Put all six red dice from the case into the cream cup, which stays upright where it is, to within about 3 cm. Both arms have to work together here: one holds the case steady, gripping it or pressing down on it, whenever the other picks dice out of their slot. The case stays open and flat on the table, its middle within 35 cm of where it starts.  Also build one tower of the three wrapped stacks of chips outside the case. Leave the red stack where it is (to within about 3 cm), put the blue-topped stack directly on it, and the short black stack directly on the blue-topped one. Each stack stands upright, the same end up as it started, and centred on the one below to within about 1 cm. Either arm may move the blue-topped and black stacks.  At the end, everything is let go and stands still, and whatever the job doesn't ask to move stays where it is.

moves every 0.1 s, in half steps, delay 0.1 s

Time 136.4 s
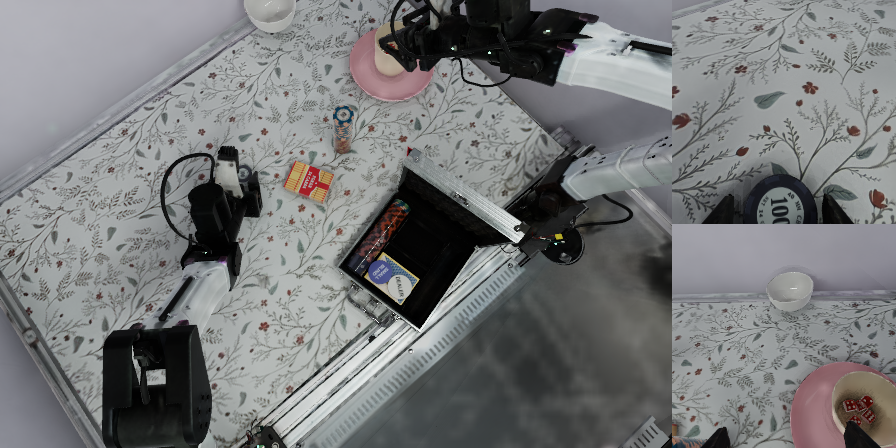C577 R524639366431551552565512575064 L450690320506552585600499493054

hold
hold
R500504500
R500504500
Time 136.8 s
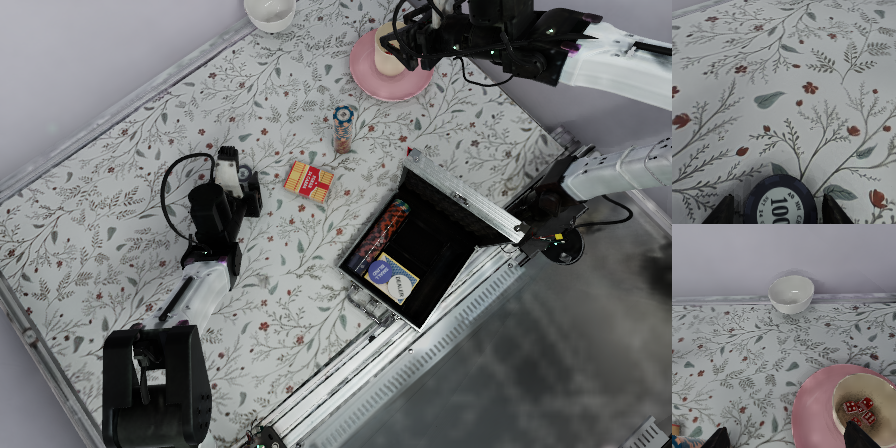C577 R524638366431550552565512575064 L450690320506552585600499493054

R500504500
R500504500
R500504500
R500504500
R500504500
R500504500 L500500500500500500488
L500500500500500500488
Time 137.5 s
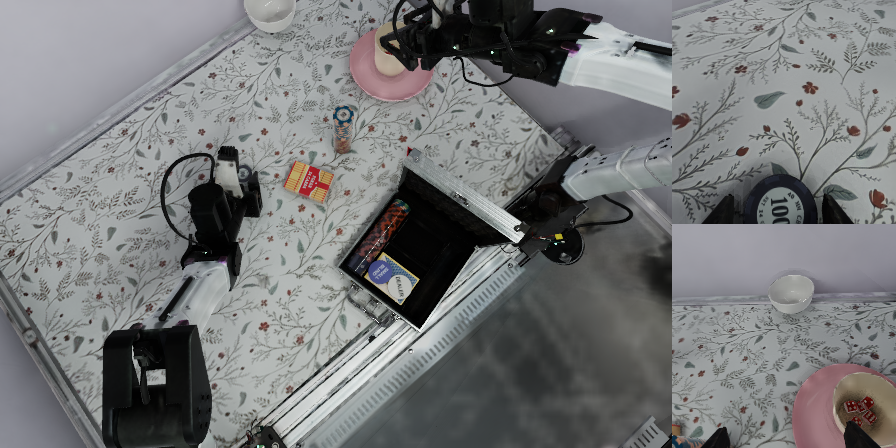C577 R524638366431550552565512575064 L450690320506552585600499493052

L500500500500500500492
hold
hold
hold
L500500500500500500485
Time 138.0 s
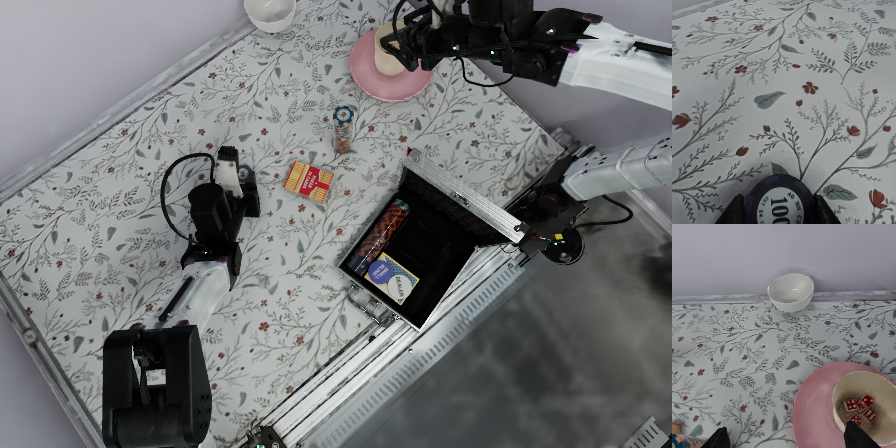C577 R525639366431550552565512575064 L450690320506552585600499493043

L500500500500500500485
L500500500500500500489
L500500500500500500490
L500500500500500500490
L499486502
L499472502
L500448503
L500422503
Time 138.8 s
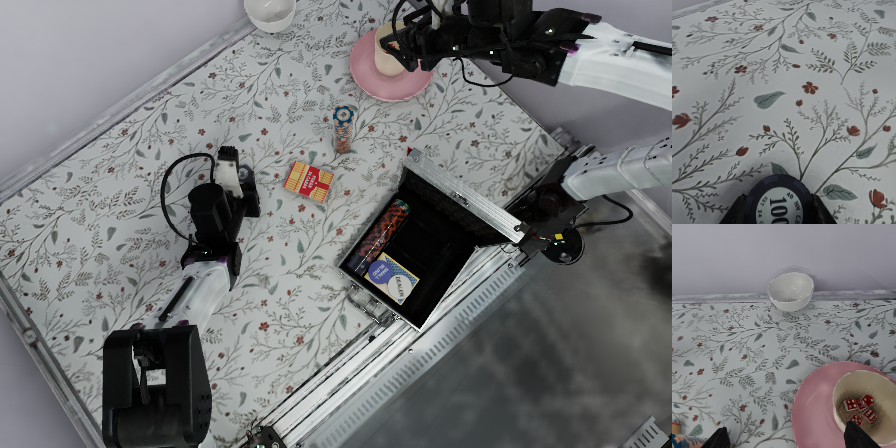C577 R524639366431551552565512575064 L450690320506552585600499493039

L505382507
L510342516507502501490
L529316530513504500490
L548308539516508500490
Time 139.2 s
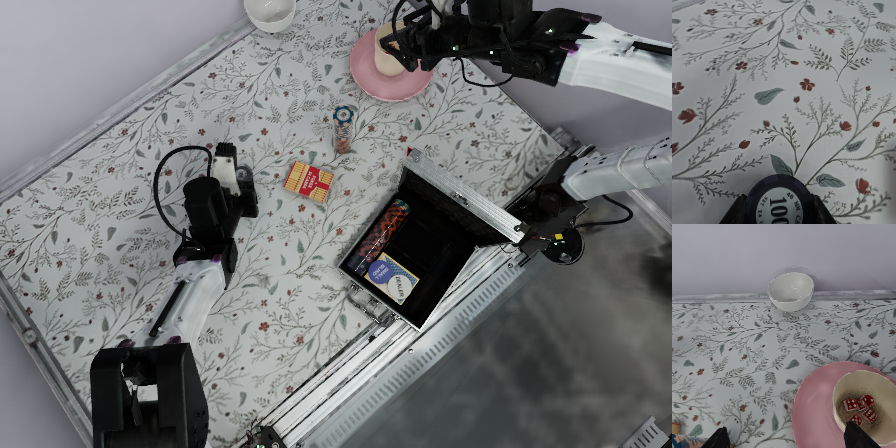C577 R524639366431551552565512575064 L450684319506558581600498493039

L585316542513512500490
L612332541508516499490
L629342540506516500490
L635346540507518498490
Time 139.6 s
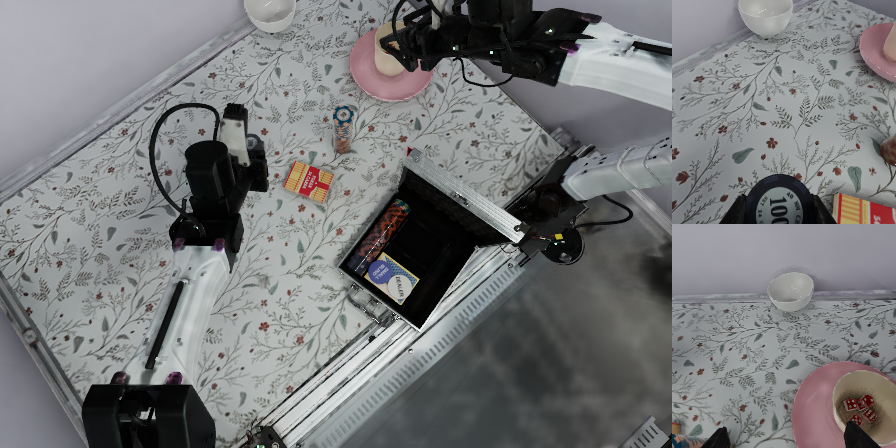C577 R524639366431551552565512575064 L466658327513554583599500484039

L633360539507516498490
L630388539504514498490
L627418536504514498490
L627428536508514497490
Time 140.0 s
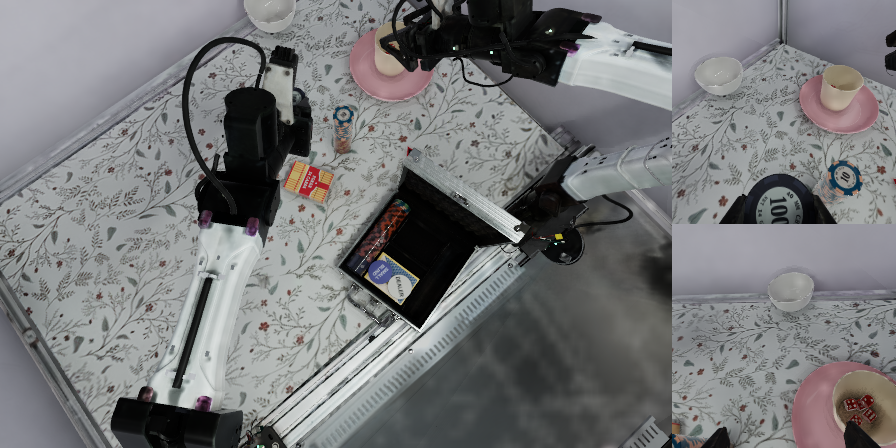C577 R524639366431551552565512575064 L485637334522547585597501475039

L599450530510510495490
L570462523510506495490
L537498516503502497490
L519520514497500500490
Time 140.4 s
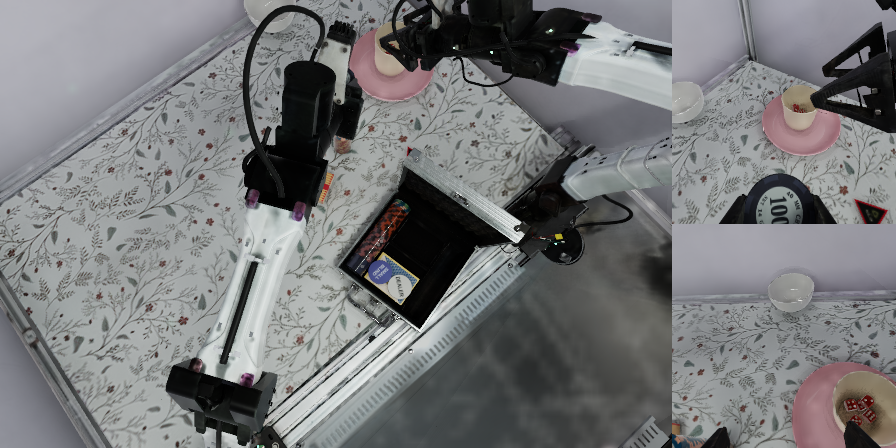C577 R524639366431551552565512575064 L504634339530546584594500466039

L505532512494498500490
L503536508493498502490
L500524506494498500490
L500510506497498500490
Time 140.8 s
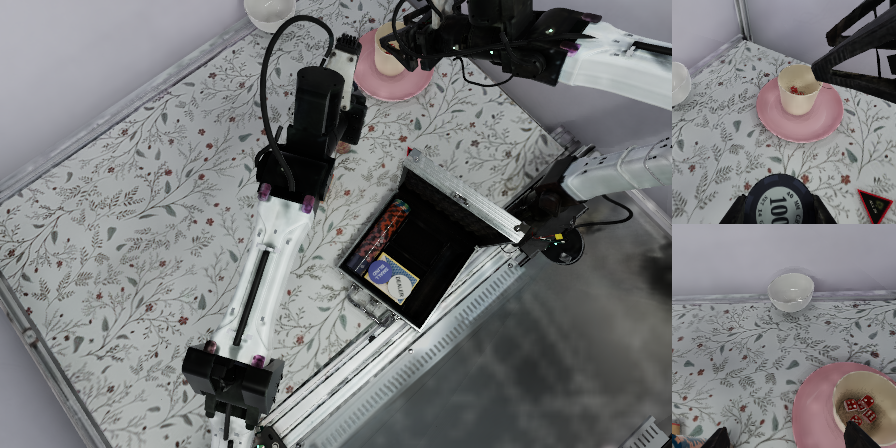C577 R524639366431551552565512575064 L504644339529552580594500466039

L499490507
L498476509507496498490
L499464507510498498490
L501458508511498496490
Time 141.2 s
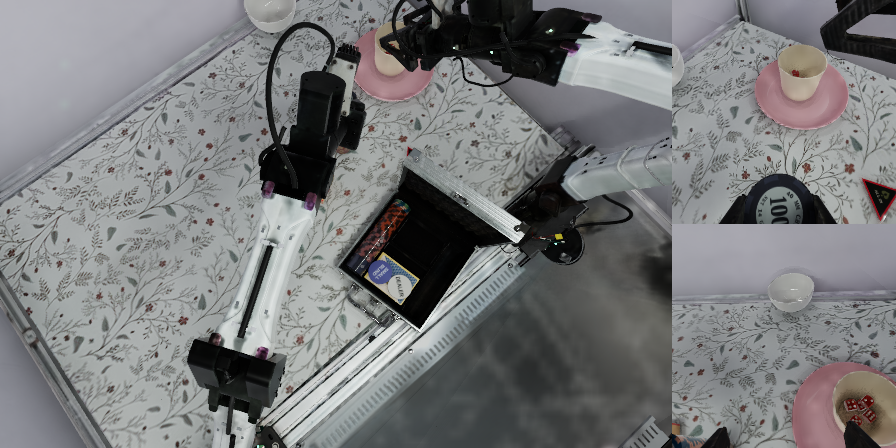C577 R524639366431551552565512575064 L504649339528557578594500467039

L501458508511498496490
L501458508511498496490
L501462508511498496490
L500472506508498497490
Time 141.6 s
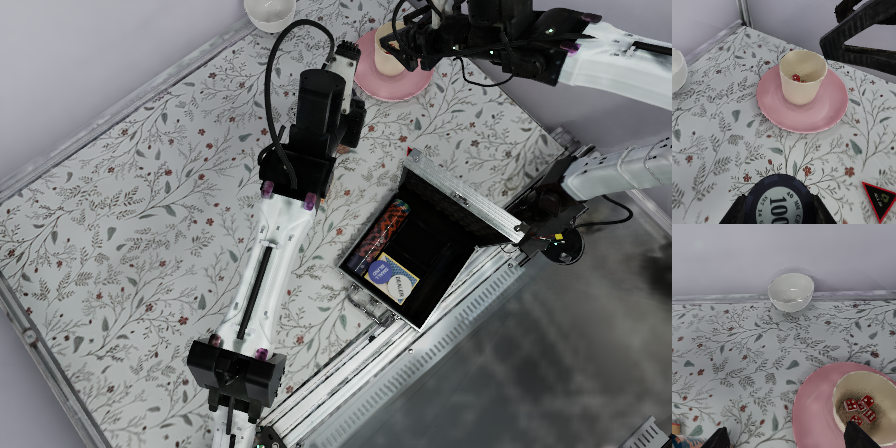C577 R524639366431551552565512575064 L504647340528555579594500467039

L500482506505498497490
L502482504505500497490
L502482504507500498490
L502488504
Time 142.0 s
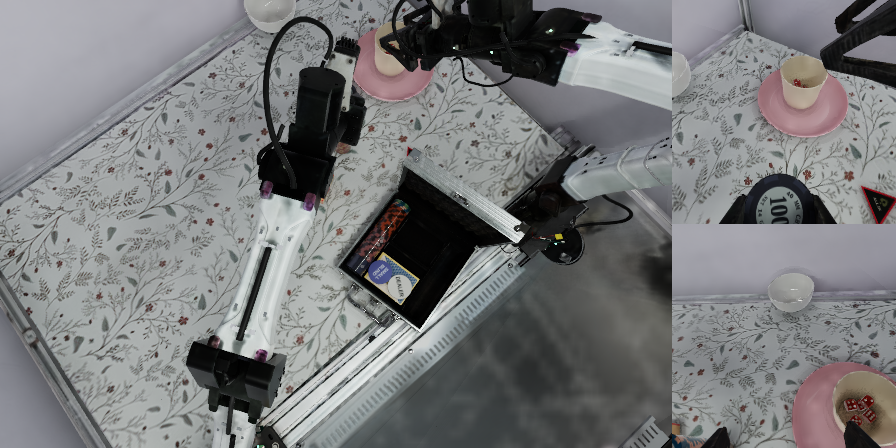C577 R524639366431551552565512575064 L504645340528553580595500468039

L502492501
hold
hold
L500502494
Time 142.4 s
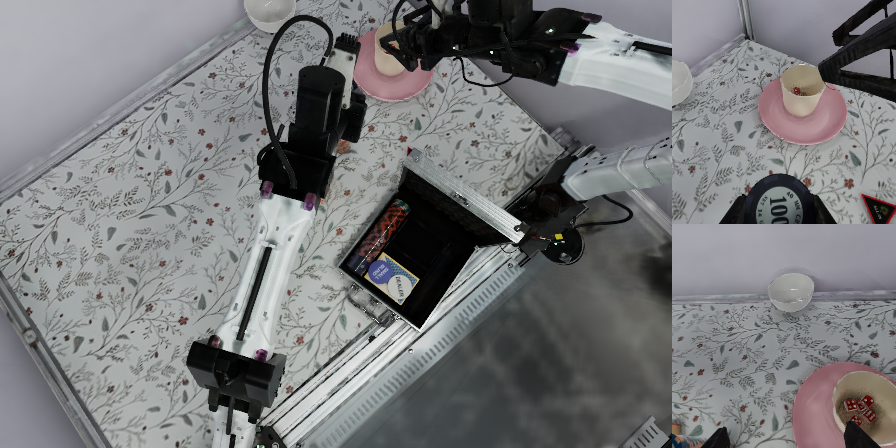C577 R524639366431551552565512575064 L504644341528552581595500468039

L500496494
L498490496
L500484497
L500482497
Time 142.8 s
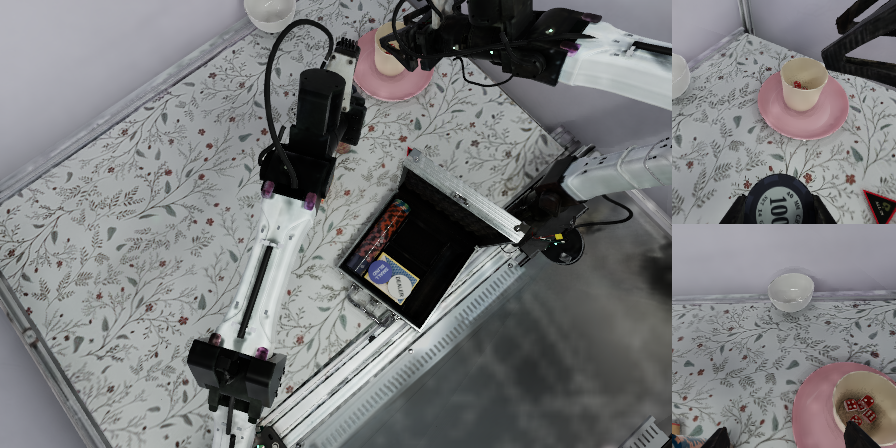C577 R524639366431551552565512575064 L504646341528553580595500468039

L500482497
L500484497
L500488497
hold
L500504500
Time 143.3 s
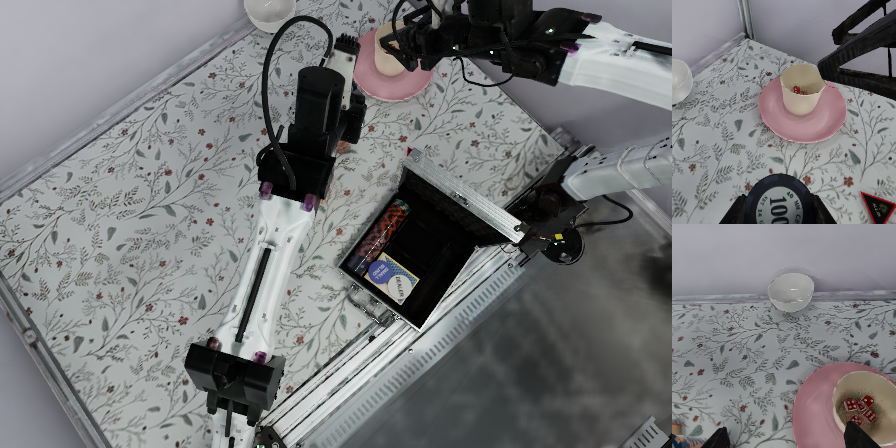C577 R524639366431551552565512575064 L504643340528551581595500468039

L500510500
L500510500
L502510501
L500528497
L498546496
L498566493
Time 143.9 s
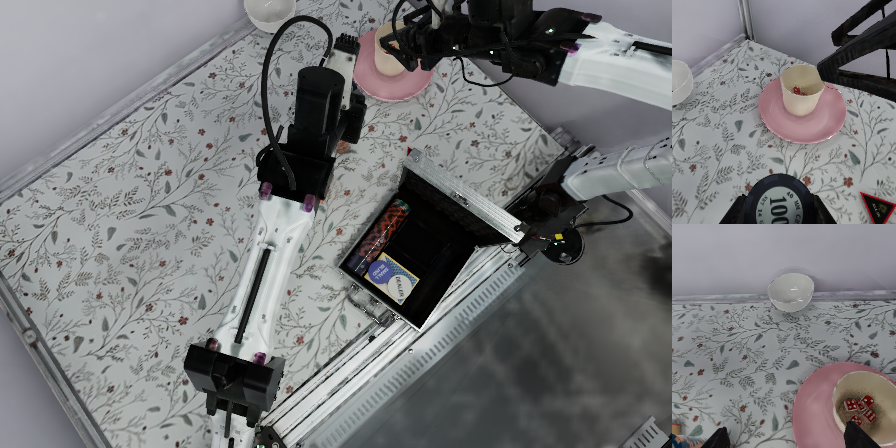C577 R524639366431551552565512575064 L504645340528552581595500468039

L498560496
L500534503508500497490
L501510508511500496490
L501512508507500498490
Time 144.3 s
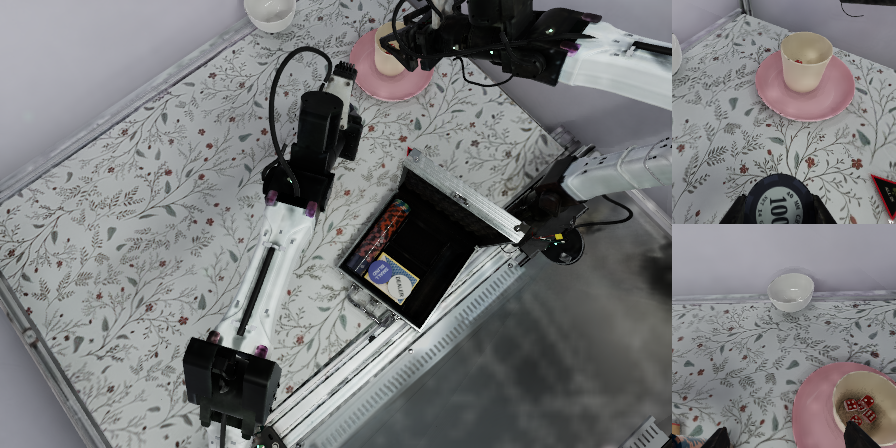C577 R524639366431551552565512575064 L503656338527554580595499468039

L500516506
L500516503
L499516502
L498518499
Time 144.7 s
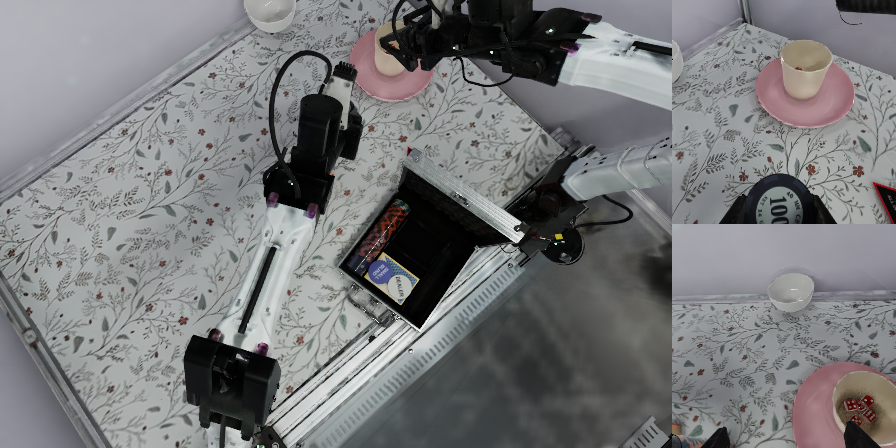C577 R524639366431551552565512575064 L503656339528551581595500468039

L498518499
L498516499
L498516499
L498516499
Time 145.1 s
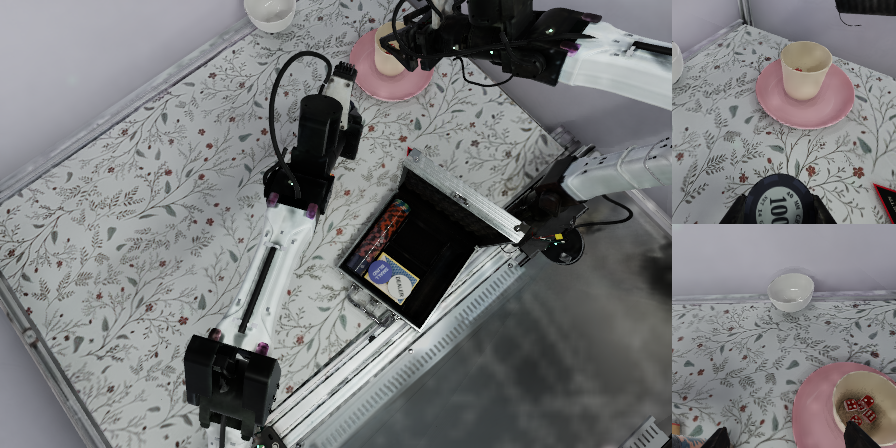C577 R524639366431551552565512575064 L504656339528551581595500468039

L498516499
L498516499
L498516499
L497516497
L498516496
L498516496
L498516496
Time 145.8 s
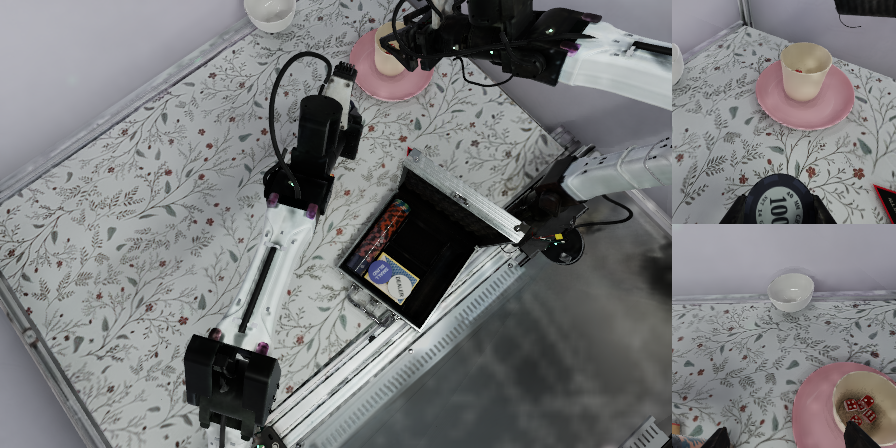C577 R524639366431551552565512575064 L504656339528550582595500468039

L498516496
L498514496
L498512499
L498508499
L498510499
L500512500
L500510500496500502514
L500508500496500502512
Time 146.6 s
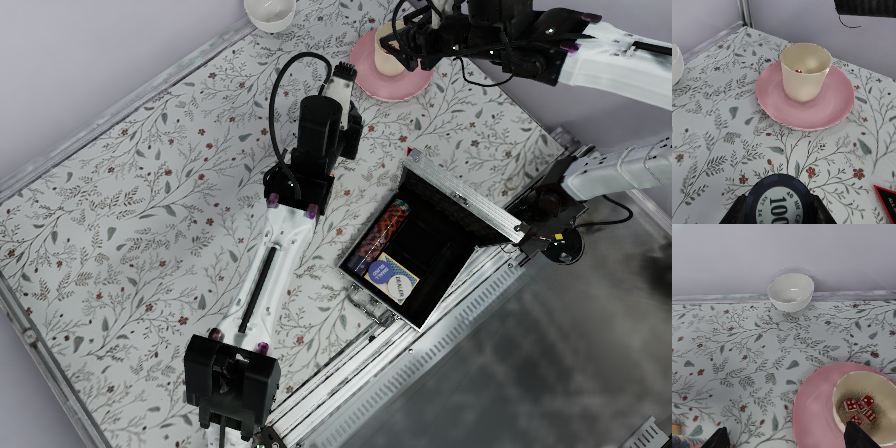C577 R524639366431550552565512575064 L504656339528550582595500468040

L500504500496500502524
L499494504500500500514
L498474499501500498509
L495456493
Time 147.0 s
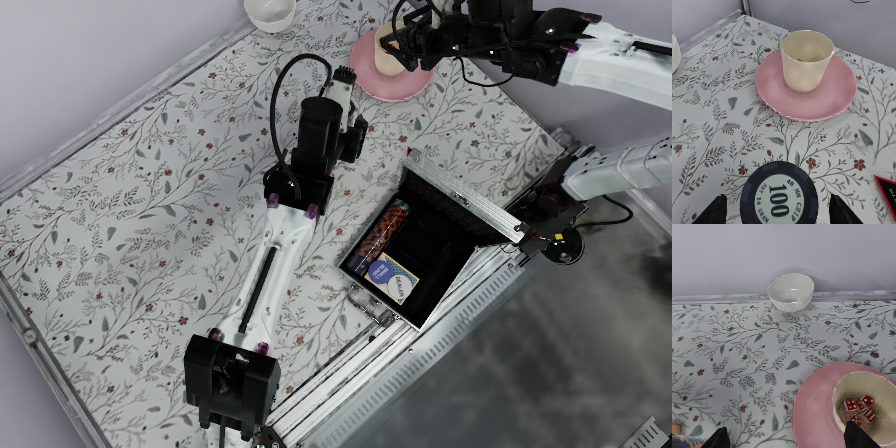C577 R524639366431550552565512575064 L503658338527554580595500468063

L494432482505500497500
L492406472508500497500
L492390469511500496500
L494380471512502495500
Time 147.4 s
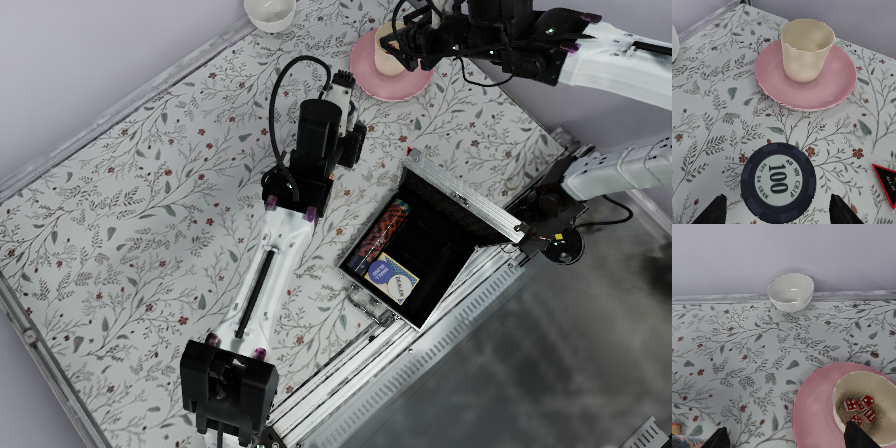C577 R524639366431550552565512575064 L502655334527557578595499468063

L496406483511500496500
L498442490507500498500
L501472496
L500480500
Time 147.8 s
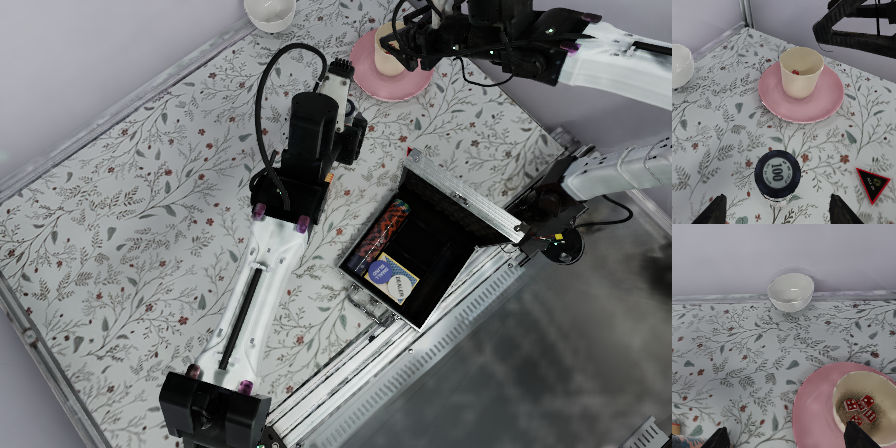C577 R524639366431550552565512575064 L502646332528554580595500468063

L502476501
L500476503505500497500
L500476503505500497500
L500476503505500497500
L503476503507502498500
L503476503507502498500
L503476503507502498500
L503478503
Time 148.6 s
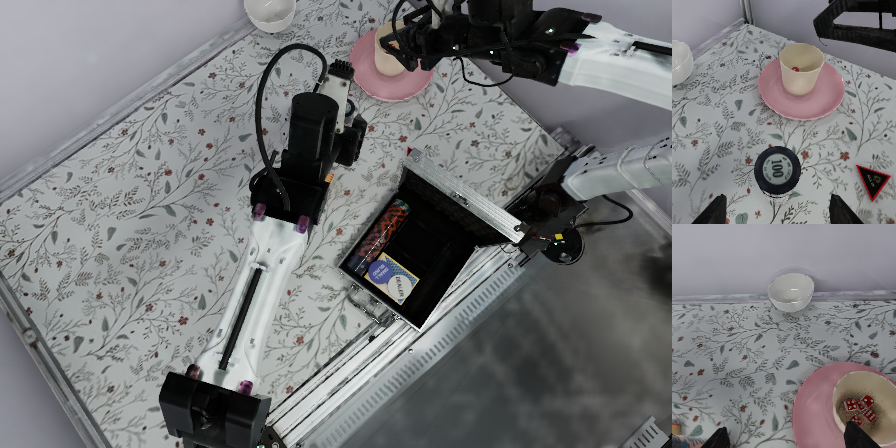C577 R524639366431550552565512575064 L502646331527554579595500468063

L500482503
L500488503
L500494503
hold
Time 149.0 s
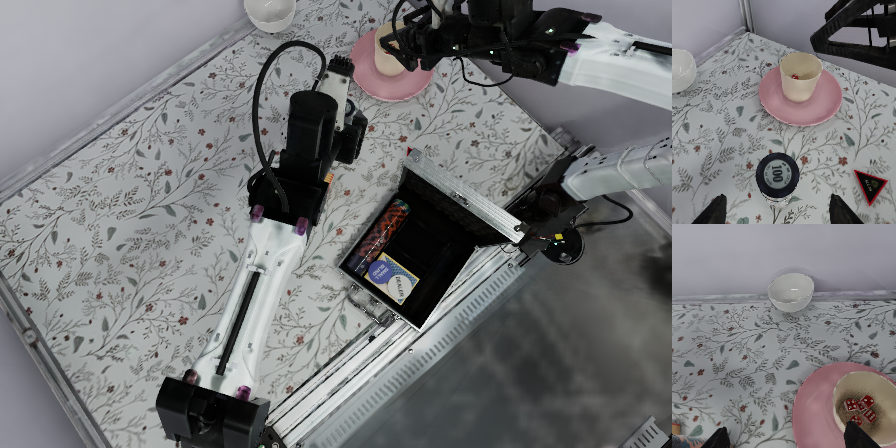C577 R524639366431550552565512575064 L502643332528552581595500468063

L499506502
L500506500
L500508500
L500508500
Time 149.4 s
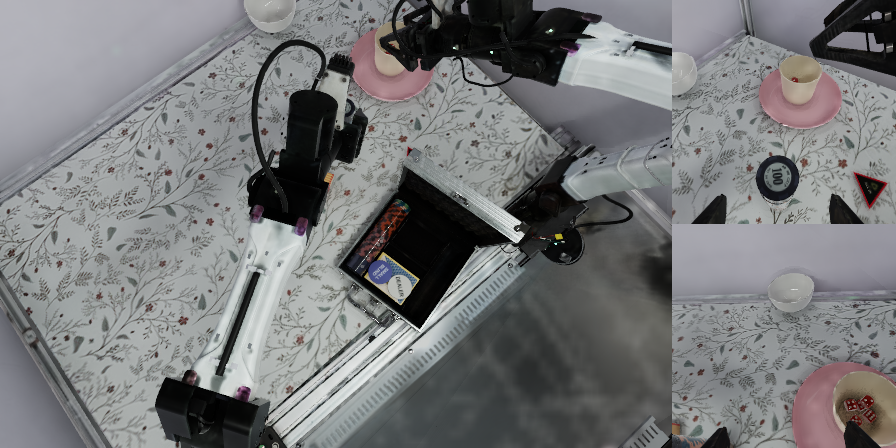C577 R524639366431550552565512575064 L502643332528551581595500468063

L500508500
L500508500
L500506500
L500506500
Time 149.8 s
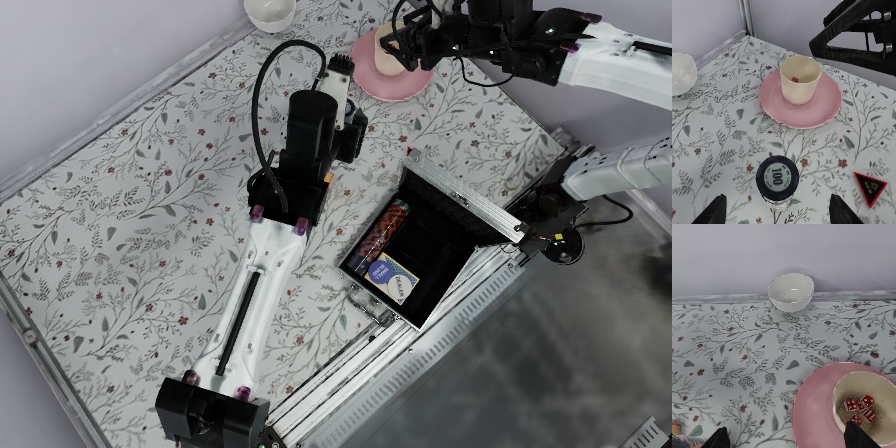C577 R524639366431550552565512575064 L502643332528551581595500467063

L500506500
L500506500
L499506502
L499506502
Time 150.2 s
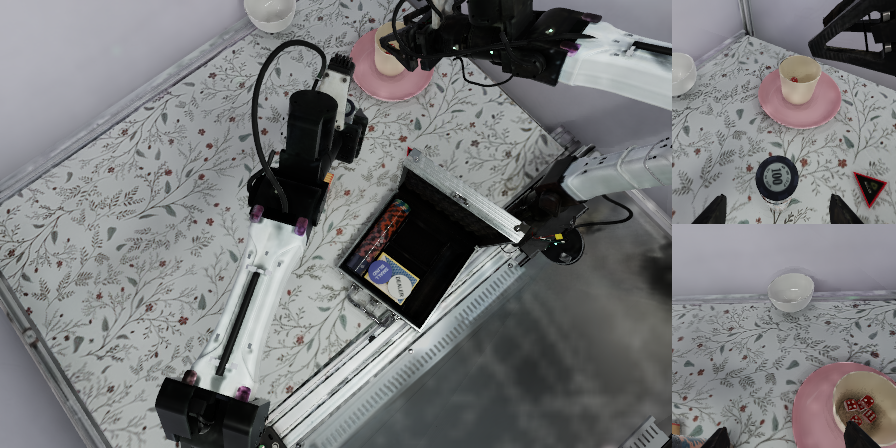C577 R524639366431550552565512575064 L502643332528551581594500467063

L500506500
L499506502
L499506502
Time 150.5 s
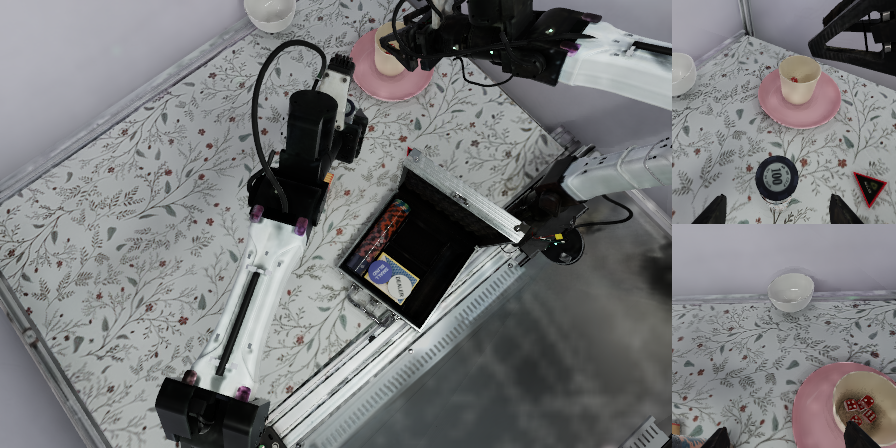C577 R524639366431550552565512575064 L502643332528551581594500467063

L499506502
L500506500
L500506500
done
